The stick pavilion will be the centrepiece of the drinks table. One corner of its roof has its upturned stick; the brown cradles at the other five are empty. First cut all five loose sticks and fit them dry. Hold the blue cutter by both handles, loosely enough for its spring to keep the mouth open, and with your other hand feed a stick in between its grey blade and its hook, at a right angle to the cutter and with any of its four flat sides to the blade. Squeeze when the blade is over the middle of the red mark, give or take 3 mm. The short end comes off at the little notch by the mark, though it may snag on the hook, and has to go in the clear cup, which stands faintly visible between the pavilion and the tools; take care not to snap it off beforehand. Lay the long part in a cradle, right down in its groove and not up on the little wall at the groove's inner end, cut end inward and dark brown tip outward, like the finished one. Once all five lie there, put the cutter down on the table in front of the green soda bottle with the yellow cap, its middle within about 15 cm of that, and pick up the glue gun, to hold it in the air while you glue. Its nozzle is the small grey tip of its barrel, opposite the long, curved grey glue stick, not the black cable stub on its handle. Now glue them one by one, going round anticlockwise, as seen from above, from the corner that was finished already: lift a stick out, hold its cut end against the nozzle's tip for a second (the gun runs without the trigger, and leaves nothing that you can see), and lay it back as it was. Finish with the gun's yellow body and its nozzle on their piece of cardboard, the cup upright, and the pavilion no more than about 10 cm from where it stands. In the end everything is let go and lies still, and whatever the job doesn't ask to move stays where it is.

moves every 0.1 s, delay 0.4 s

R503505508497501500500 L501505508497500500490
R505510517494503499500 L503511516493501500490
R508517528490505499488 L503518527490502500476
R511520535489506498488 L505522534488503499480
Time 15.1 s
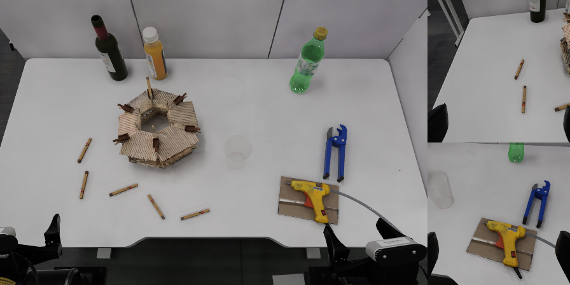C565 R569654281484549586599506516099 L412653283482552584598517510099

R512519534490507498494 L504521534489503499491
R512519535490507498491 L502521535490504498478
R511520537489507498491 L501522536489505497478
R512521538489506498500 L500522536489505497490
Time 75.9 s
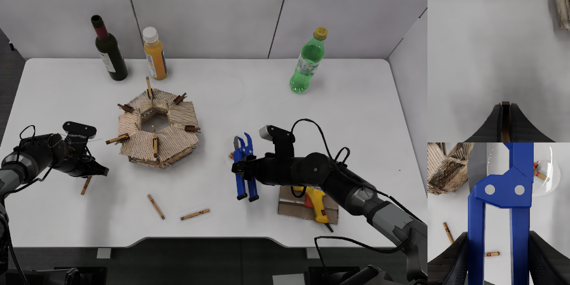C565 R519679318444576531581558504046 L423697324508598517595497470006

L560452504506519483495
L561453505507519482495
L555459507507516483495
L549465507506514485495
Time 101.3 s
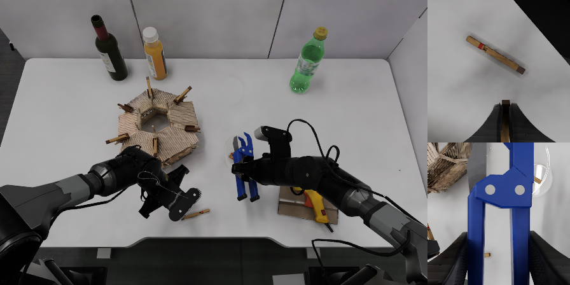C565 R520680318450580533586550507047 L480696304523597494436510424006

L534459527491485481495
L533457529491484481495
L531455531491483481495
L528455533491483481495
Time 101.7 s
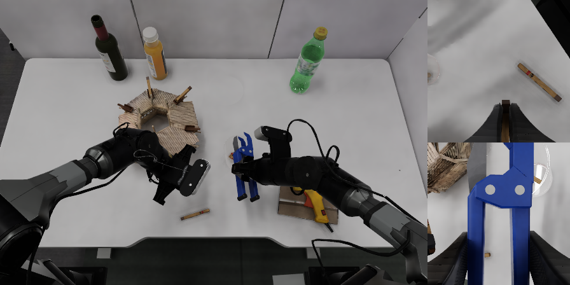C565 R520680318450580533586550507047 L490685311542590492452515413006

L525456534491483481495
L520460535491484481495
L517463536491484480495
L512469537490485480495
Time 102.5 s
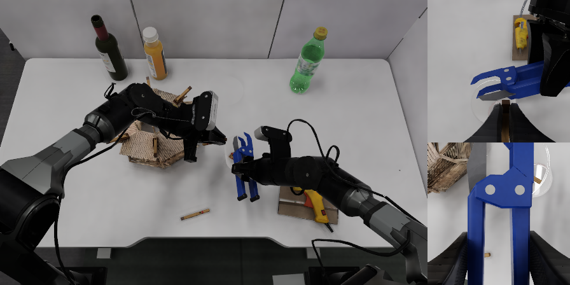C565 R520680318450580533586550507047 L507663333575566499490511401006

L505493519497493490495
L507494514498495492495
L508494509500497495495
L509494505501498496495
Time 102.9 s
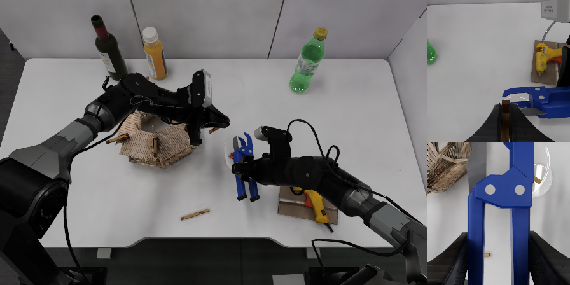C565 R520680318450580533586550507047 L509661342583556504503503400006

L508494505501498497495
L510494503501499497495
L511495501
L510493502
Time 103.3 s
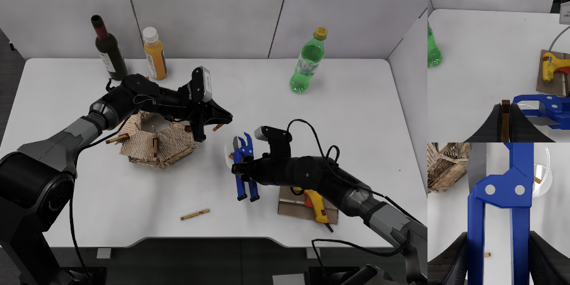C565 R520680318450580533586550507047 L510663345585552506507499400006

L507491502501499497495
L505490503501499497495
L504490502
L504490502
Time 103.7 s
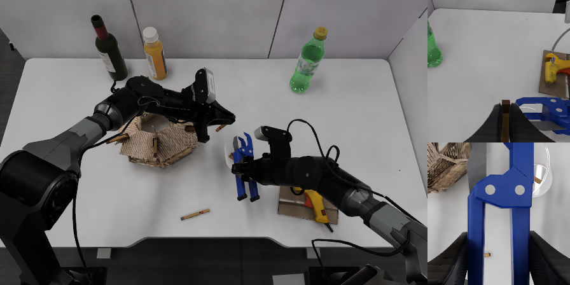C565 R520680318450580533586550507047 L512664345585552506508499400006

L504490502
L503491502
L501494501
L501496500
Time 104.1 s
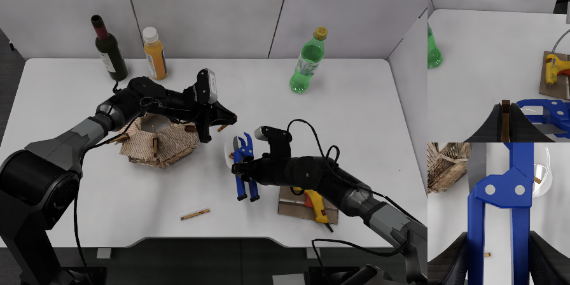C565 R520680318450580533586550507047 L513664345586551507508499400006

L500498500
hold
hold
hold
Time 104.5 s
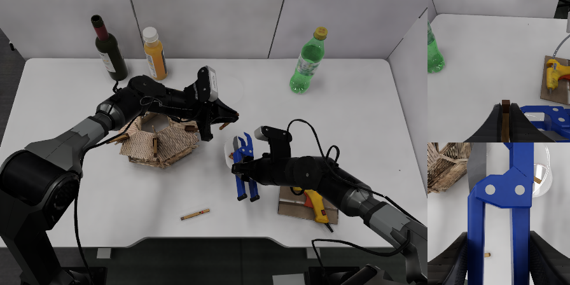C565 R520680318450580533586550507047 L514663346587550507509500400006

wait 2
L506502500
L513507501499500501495
L517510501498499501495
L517514502497498501495
L515516501497499502495
L514515501
L510511500
L507509498
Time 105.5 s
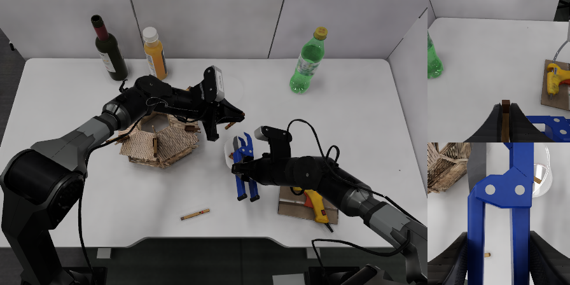C565 R520680318450580533586550507047 L518663346587549507508500400006

L504507496
L502506493
L501507489
L501505486
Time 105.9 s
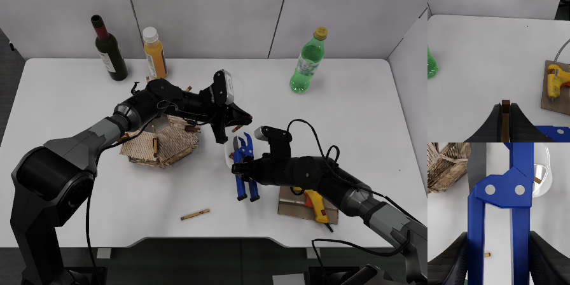C565 R520680318450580533586550507047 L522665345586550507508499400006

L500503488
L501502489
L501502491
L501503491
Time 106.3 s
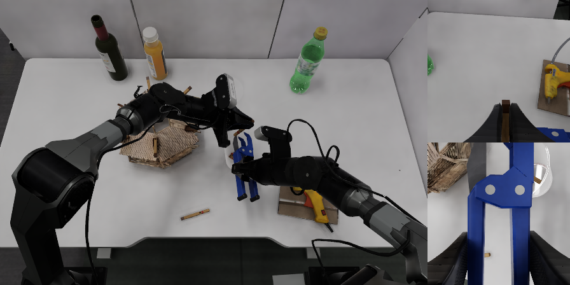C565 R520680318450580533586550507047 L523667343586550506509498400006

L500503492
L500503492
L501503493
L501503495
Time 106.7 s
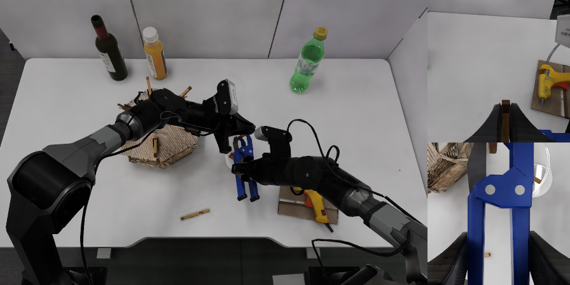C565 R520680318450580533586550507047 L524667340586550506509498400006

L500503497
L499503498
L498503498
L499503498
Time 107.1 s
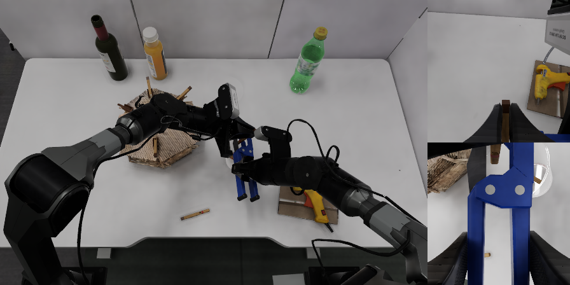C565 R520680318450580533586550507047 L524667338586550507509498400006

L499502498
L499502499
hold
hold
hold
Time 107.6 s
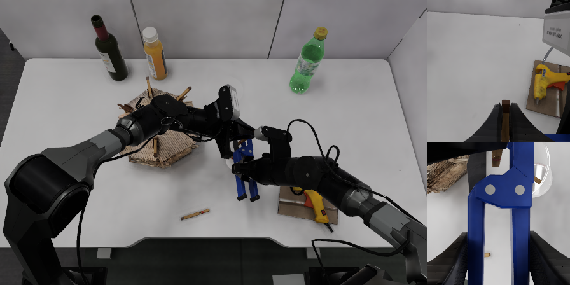C565 R520680318450580533586550507047 L524667337586550507509498400006

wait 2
L500502500
L500504500
L500503500
L500502501
L501502501
L501502501
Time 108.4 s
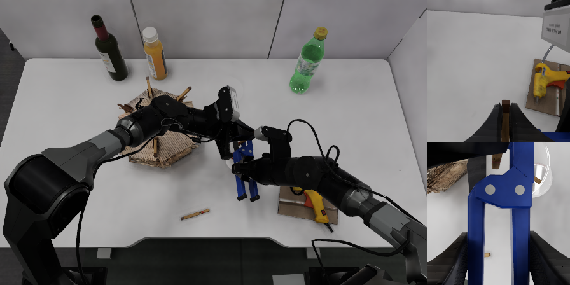C565 R520680318450580533586550507047 L524668337586551507509498400006

hold
hold
hold
hold
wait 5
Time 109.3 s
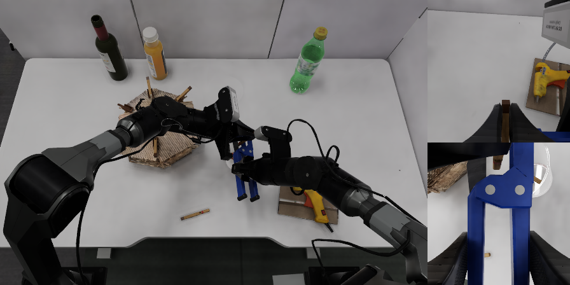C565 R520680318450580533586550507047 L524668337586551507509498400006

hold
hold
R500500500500500500479
R500500500500500500479
R500500500500500500489
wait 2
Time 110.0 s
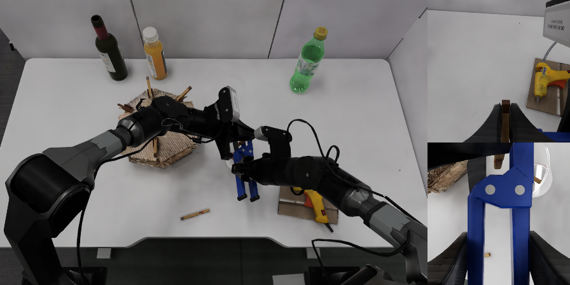C565 R520680318450580533586550507042 L524668337586551507509498400006

hold
R499500500501499499517
R499500500501499499517
R500500501500500500508
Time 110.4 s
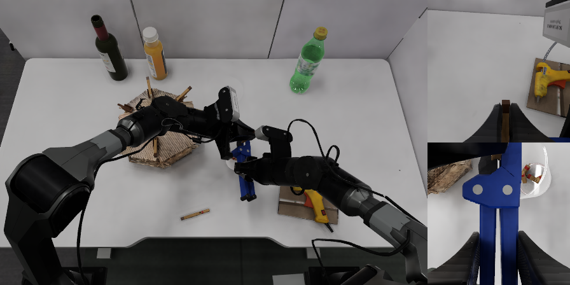C565 R520680319451580533586551506029 L524668337586551507509498400006

R502500502
hold
hold
hold
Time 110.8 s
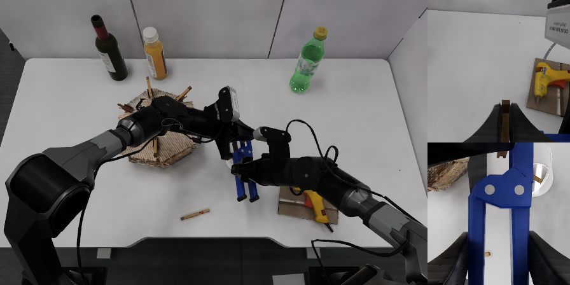C565 R519680318450581533586550508046 L524668337586551507509498400006

hold
hold
hold
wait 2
L502494503
